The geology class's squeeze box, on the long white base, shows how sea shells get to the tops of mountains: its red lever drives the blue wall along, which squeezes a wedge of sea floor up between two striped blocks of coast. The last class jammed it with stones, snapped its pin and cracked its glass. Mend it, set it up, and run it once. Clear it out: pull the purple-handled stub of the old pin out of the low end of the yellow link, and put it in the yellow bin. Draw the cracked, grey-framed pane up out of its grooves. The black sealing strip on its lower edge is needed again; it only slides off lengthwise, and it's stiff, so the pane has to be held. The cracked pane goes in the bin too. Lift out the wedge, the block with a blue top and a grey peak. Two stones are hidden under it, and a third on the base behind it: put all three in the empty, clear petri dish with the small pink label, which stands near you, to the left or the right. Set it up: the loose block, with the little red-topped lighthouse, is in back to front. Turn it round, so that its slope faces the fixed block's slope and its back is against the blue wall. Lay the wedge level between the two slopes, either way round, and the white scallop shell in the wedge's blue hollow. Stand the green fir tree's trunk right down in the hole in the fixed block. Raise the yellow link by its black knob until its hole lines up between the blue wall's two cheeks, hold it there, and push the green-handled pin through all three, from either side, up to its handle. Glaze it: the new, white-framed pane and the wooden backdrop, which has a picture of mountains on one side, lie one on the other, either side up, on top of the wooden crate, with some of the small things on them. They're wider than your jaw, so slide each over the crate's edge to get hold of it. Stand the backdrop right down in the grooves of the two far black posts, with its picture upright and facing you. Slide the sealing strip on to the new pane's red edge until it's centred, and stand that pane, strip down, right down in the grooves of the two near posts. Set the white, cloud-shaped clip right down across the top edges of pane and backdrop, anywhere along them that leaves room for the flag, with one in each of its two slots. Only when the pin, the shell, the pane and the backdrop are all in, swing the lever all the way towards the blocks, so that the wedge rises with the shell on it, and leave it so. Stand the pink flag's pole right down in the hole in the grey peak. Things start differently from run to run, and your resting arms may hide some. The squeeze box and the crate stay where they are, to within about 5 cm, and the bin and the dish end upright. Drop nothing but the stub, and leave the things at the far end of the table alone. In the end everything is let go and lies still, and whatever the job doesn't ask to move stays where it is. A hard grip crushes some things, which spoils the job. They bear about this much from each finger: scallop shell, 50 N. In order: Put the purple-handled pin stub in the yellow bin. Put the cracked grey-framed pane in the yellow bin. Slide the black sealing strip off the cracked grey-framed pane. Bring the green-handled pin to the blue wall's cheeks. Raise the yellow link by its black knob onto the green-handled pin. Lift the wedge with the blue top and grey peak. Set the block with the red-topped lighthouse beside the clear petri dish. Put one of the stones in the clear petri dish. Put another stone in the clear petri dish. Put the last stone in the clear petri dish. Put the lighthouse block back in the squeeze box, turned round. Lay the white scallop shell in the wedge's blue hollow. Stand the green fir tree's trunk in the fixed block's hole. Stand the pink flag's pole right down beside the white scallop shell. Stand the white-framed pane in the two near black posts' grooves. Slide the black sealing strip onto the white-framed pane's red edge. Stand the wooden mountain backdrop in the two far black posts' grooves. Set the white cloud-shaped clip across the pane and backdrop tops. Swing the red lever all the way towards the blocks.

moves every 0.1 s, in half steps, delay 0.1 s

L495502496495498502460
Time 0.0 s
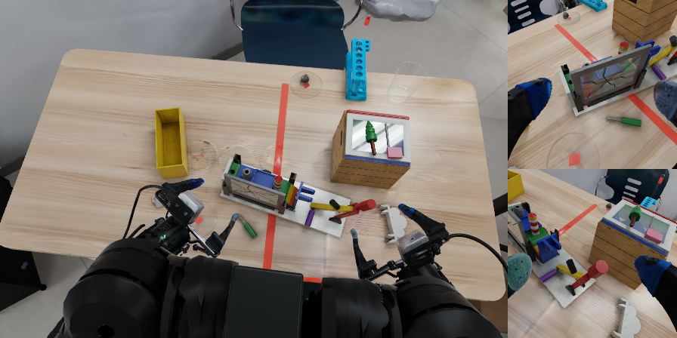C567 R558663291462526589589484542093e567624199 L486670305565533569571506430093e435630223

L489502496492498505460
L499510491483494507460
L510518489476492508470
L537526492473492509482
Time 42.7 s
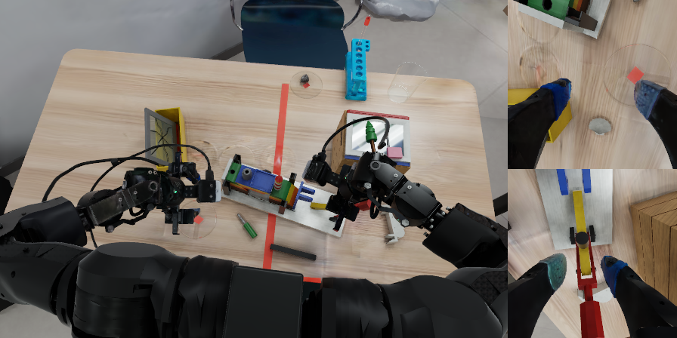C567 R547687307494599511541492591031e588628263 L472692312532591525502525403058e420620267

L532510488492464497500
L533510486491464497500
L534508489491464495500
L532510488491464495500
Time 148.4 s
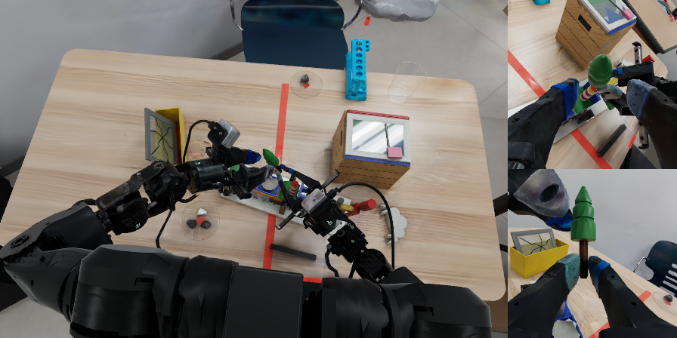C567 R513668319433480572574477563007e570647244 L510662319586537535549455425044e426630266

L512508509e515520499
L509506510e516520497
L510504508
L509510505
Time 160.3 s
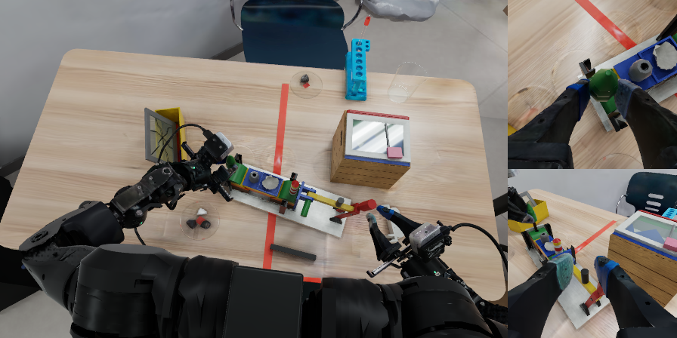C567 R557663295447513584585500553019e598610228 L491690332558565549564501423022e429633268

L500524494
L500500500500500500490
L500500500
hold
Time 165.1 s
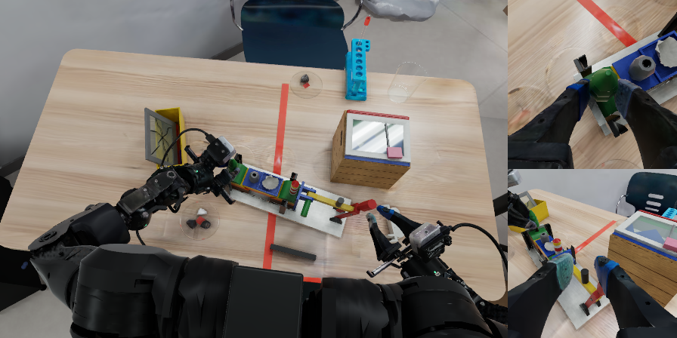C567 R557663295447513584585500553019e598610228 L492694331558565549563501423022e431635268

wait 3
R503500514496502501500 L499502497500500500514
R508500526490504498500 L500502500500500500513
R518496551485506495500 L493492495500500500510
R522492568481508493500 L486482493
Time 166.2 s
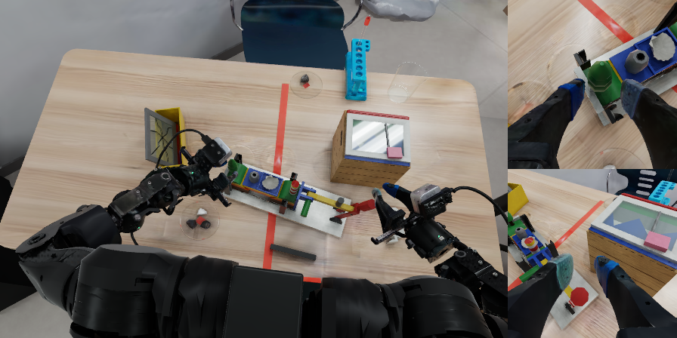C567 R563665309455533583589506546019e599609232 L489690329558566548563502422033e428632267

R521486565484510496500 L488464493512502507495
R524492568481510495500 L494458500518504509495
R525488566484510496500 L497460503518506509500
R527488567484510496500 L498462506519506511500
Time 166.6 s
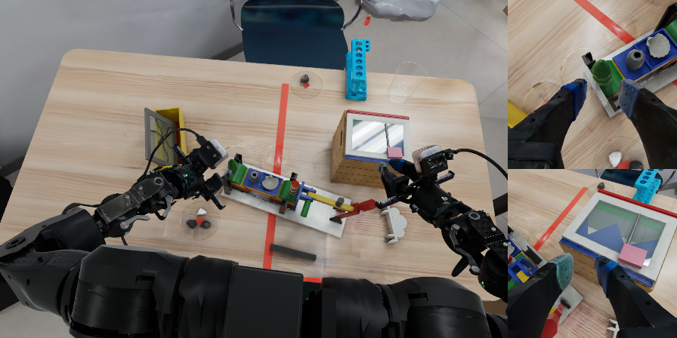C567 R568664322462547580592508539019e598614235 L487683327555564553561512422029e424628265

R524494568479512494500 L501458509525508513500
R519496560482510496500 L504462508522506510500
R514504550478510496500 L504458508523506513500
R516510549470512495500 L505448510530508517500
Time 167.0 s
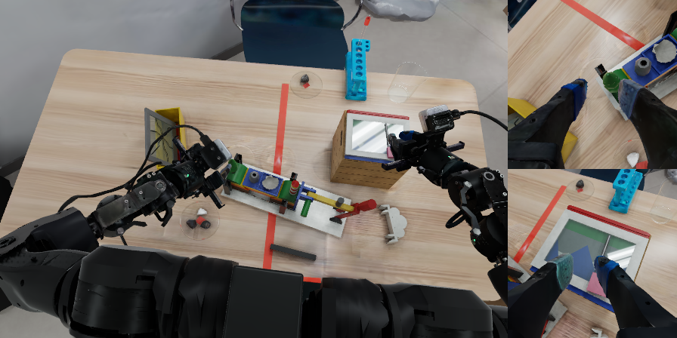C567 R573662335471559576595508530019e595622243 L487676329552560560556530422029e422625264

R507504539468514495500 L509446510532510518500
R501504522469514493500 L511448510532510518500
R495508509467512492500 L517456511532510518500
R496512505467512492500 L527466508532510516500
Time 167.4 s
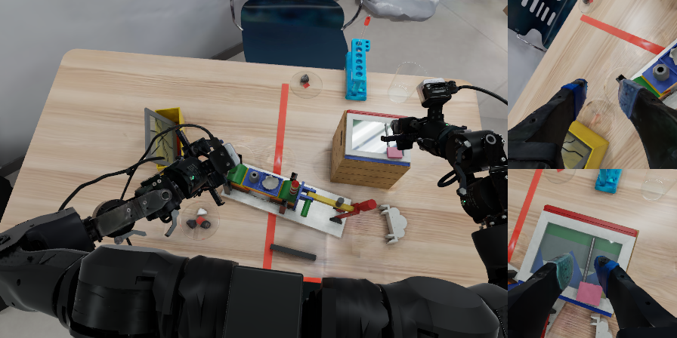C567 R576662341482576563598510517019e592626255 L488667330548553570545554428029e422624264

R494510504467512490500 L533480508531510515500
R497510503467512490500 L538488505528512517500
R494508504467512492500 L538490507530510517500
R497508503467514492500 L538490507532508518500e526536503
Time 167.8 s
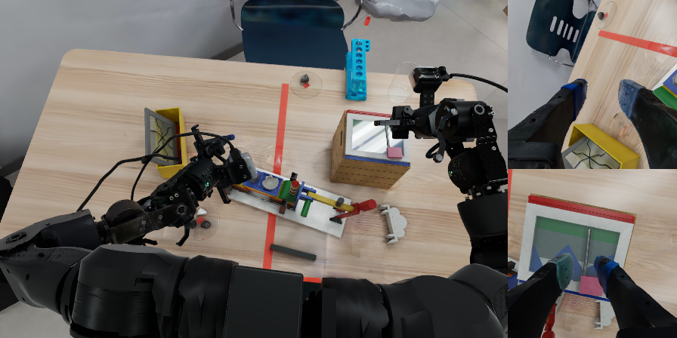C567 R576664342492589545600507505019e588625265 L494664332546543577530574440029e424628266

R496508505469512491500 L538492505530510517500
R499508504469510491500 L537496503528510517500
R497506501477508494500 L535500504527510518500
R497504501485506495500 L537498505527510518500
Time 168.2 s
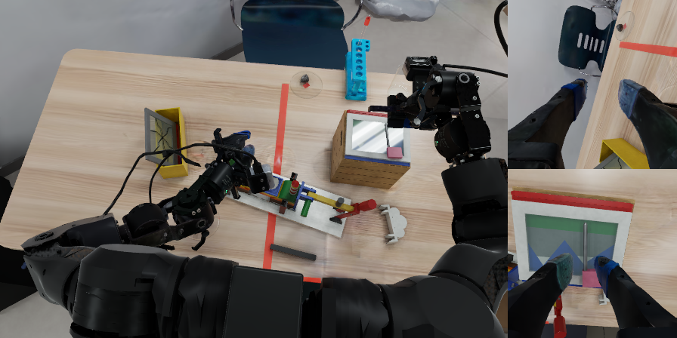C567 R576665343499597526600503496019e583623275 L502661333547530583516589458029e430634268

R501506498491502495500 L535494509529510519500
R499506497e509480505 L536496507529510519500
R499504496e512478502 L536496507529510519500
R507502498 L536496507529510519500
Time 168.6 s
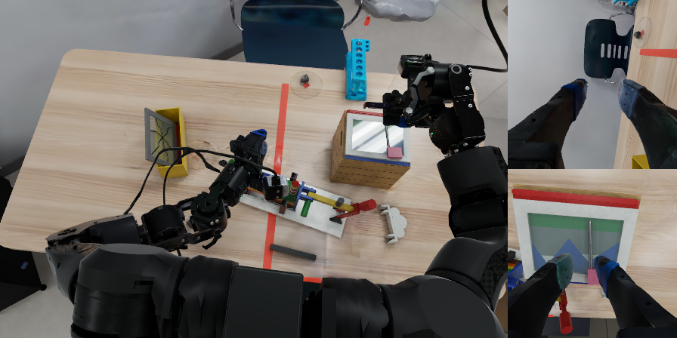C567 R574665343500598521600502494019e582620278 L509660334549518585501598479029e435638270

R504502499 L533494508529508519500
L530496506525508518500
L523498506519506513500e520514499
Re510480502 L517500506516504510500e517514493
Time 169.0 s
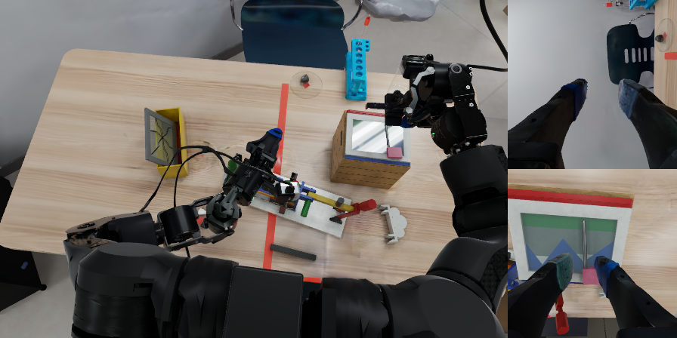C567 R576665342502598521600500494019e583619278 L516659335552507585488599499029e440641272

Re510478502 L514500503512504509500
R509500499 L515504501509504510500
L516500502512504509500
L513502500507504505500
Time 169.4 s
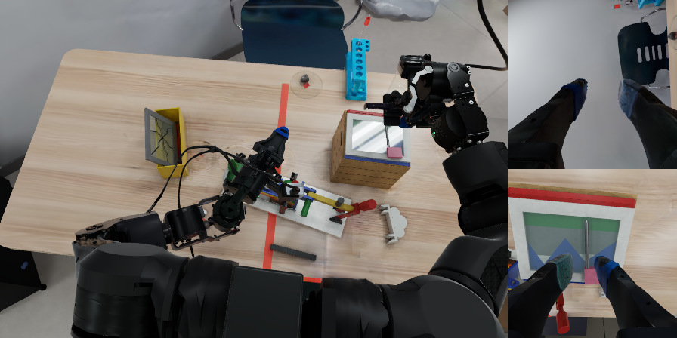C567 R575666342501598520600500495019e584617278 L519659335554502584482598509029e442642272

L509500503507504505500
L511496504510504508500
Re506486500 L509498503507504505500
Re506486500 L504500501
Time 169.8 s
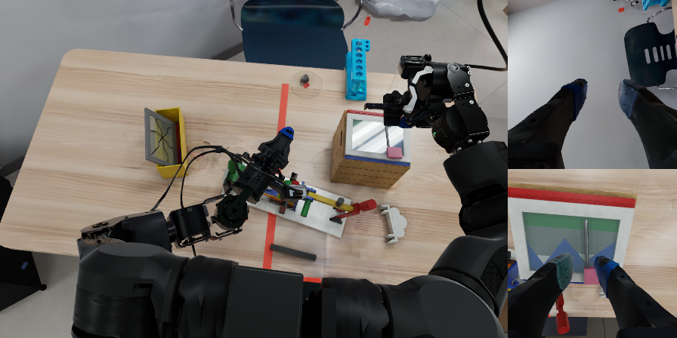C567 R575666342501598520600500494019e584617278 L521658335556500583479597514029e444643273

R504498499
hold
hold
R499512502
R501524503
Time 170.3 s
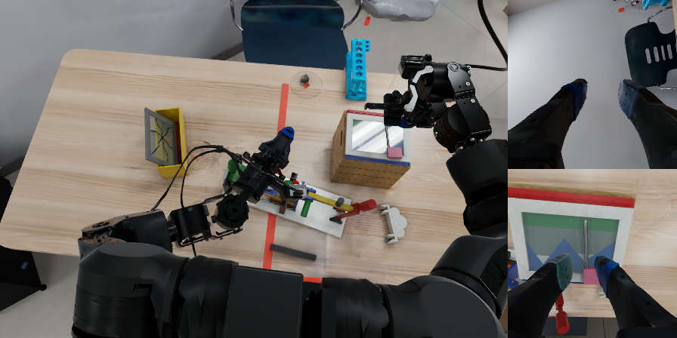C567 R575666343502598521600500494019e584616278 L521659336556500583479597515029e444643273

R501532504
R495536502
R493532502498496499500
R496526501
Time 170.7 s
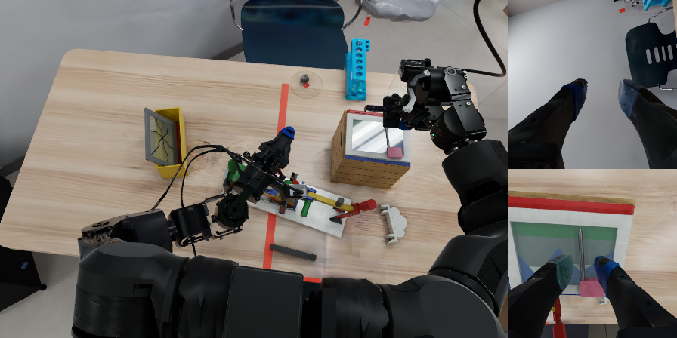C567 R577670344502598521600500493019e583617279 L521659335556499583479596515029e444643274

R496522501
R497514501
R497514501
R497516503
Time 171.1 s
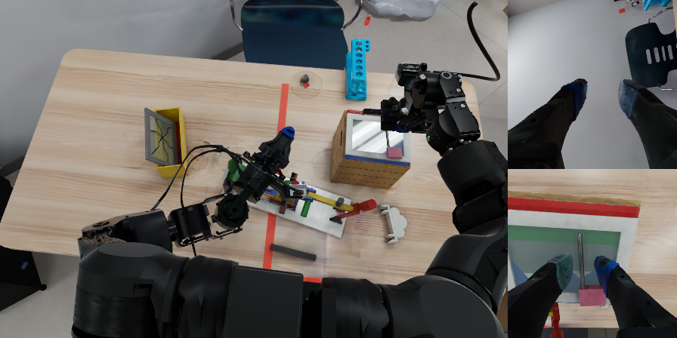C567 R577674344501598521600500493019e582618280 L521659335556499583479596515029e444643274

R496518501
R496516499
R496510499498496499480
R496506501498496499480
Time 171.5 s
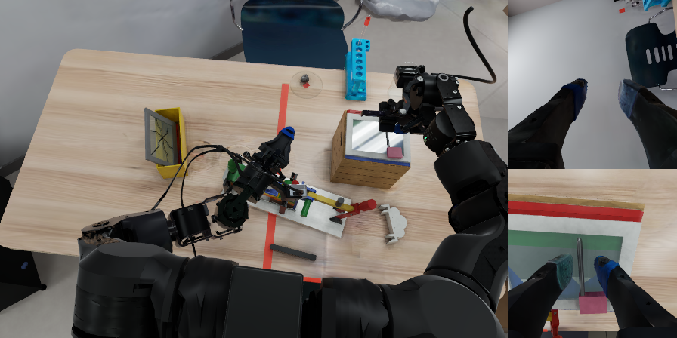C567 R576676345501598521600500493013e581619280 L521659335556499583479596515029e444643274

R497504501498496499493
R498504499
R496504499
R496504499
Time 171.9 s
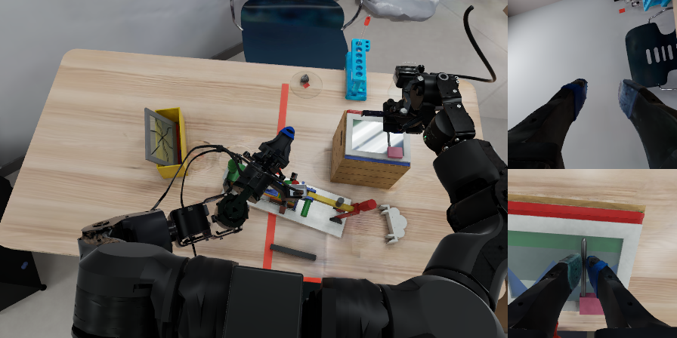C567 R577676345501598520600500494004e581618280 L521659335556499583479596515029e444643274

R496504499
R496504499
R496504499
R496504499
R496504499
R496504499
R498504499
R498504499
R496492499 L524506517
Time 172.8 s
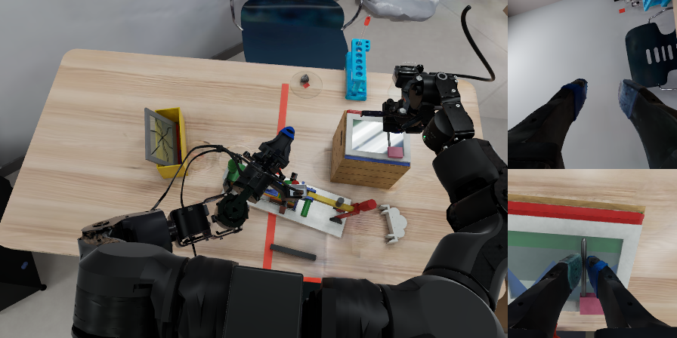C567 R577676345502598520600500495004e581618281 L521659335556499583479596515029e445643274

R498480499500502500497 L547510536
R499476502 L548508537498500499500
R483462511505500504497 L522506521
R466450517506498506497 L504502508
